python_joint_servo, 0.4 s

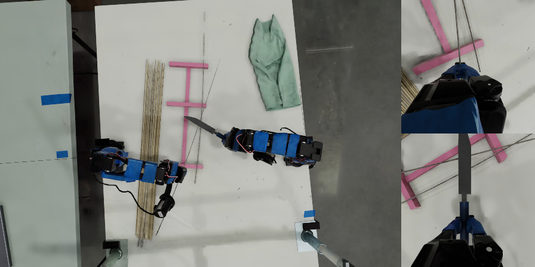R joints 14 4 4 67 -108, 54 -76 75, 5 26 -96, 85 -52 -10, 15. L joints 12 5 5 62 -7, -58 67 76, -6 -32 -95, -37 -87 32, 2. Camera 27 24 809, 6 -1 -100, -2 -100 1
right.servo_j([0.242, 0.076, 0.066, 1.168, -1.888])
right.gripper.move(0.015)
left.servo_j([0.202, 0.084, 0.093, 1.079, -0.122])
left.gripper.move(0.002)

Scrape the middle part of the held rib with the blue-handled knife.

right.servo_j([0.429, 0.056, -0.003, 1.272, -1.766])
right.gripper.move(0.000)
left.servo_j([0.190, 0.086, 0.074, 1.098, -0.124])
left.gripper.move(0.000)
